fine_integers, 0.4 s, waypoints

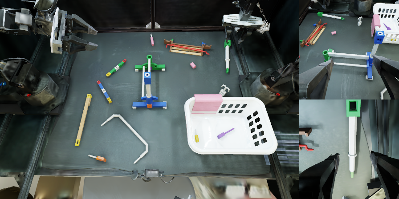R 244 -367 88, 1 -1 -100, -17 -99 1, 44. L 29 178 296, 14 -92 -36, -99 -16 4, 59. Camera -399 -5 674, 50 2 -87, 1 -100 -2
24417,-36723,8768,31233,-2712,164,4443,2925,17804,29640,16253,-13463,10725,5893

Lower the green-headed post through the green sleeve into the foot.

24526,-36722,5301,31230,-2850,305,3722,2915,17791,29574,16251,-13457,10707,5928
